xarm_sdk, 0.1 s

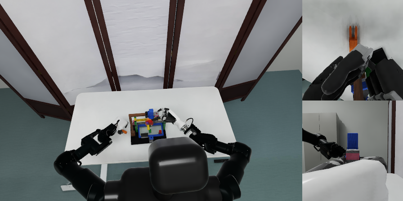R 432 -9 260, -4 96 28, 100 5 -2, 23, tips -18 140 185, -14 180 189, -25 143 149, -46 148 144, -68 151 138. L 445 214 44, -12 -25 -96, 88 -48 1, 34, tips 44 115 189, 44 187 194, 49 130 149, 69 134 140, 89 138 129. Camera -104 41 1182, 57 -2 -82, -4 -100 -1
right.set_servo_cartesian([431.7, -8.6, 259.6, -3.5, -73.5, -83.6])
right.set_gripper_position(208)
right.move_thumb(-18.1, 140.0, 185.3)
right.move_index(-13.5, 179.5, 188.5)
right.move_middle(-25.0, 142.7, 149.1)
right.move_ring(-46.4, 147.7, 143.6)
right.move_little(-67.7, 150.6, 138.1)
left.set_servo_cartesian([445.3, 214.2, 44.1, 179.2, 16.0, 61.4])
left.set_gripper_position(301)
left.move_thumb(44.3, 114.9, 189.2)
left.move_index(44.2, 187.1, 193.6)
left.move_middle(49.4, 130.2, 148.5)
left.move_ring(69.3, 134.3, 140.1)
left.move_little(89.4, 137.9, 129.4)

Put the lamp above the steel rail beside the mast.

right.set_servo_cartesian([431.7, -8.3, 254.8, -3.7, -73.4, -83.5])
right.set_gripper_position(0)
left.set_servo_cartesian([445.1, 214.0, 44.1, 179.2, 16.1, 61.4])
left.set_gripper_position(354)
left.move_thumb(44.4, 115.6, 189.2)
left.move_index(44.3, 186.3, 193.7)
left.move_middle(49.3, 130.2, 148.4)
